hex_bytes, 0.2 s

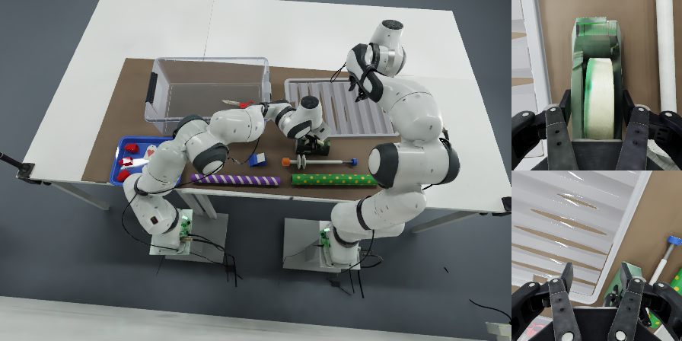R 452 923 764, -1 100 0, 34 0 -94, 59. L 302 1126 618, 25 97 -1, -6 0 -100, 56. Camera 1171, 1 92 39, 100 -1 0

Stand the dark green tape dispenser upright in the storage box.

8008008008008008005558008047FE800800800CFA
